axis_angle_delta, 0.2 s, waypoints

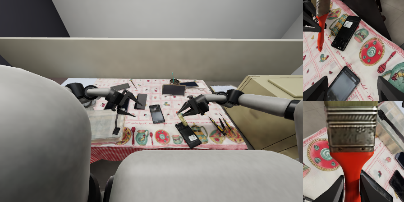R 352 -79 132, -29 82 -49, 62 55 56, 17. L 343 126 176, -23 -83 -50, -72 49 -50, 55. Base. Camera 63 61 508, 71 0 -70, 0 -100 0

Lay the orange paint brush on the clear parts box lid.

right position: -0.6 2.9 1.5; rotation: 0.61 0.56 -0.56 16.2; gripper: 0.0
left position: -1.1 -2.7 1.4; rotation: -0.74 0.48 0.47 14.8; gripper: 5.6
base: 0.0 0.0 0.0
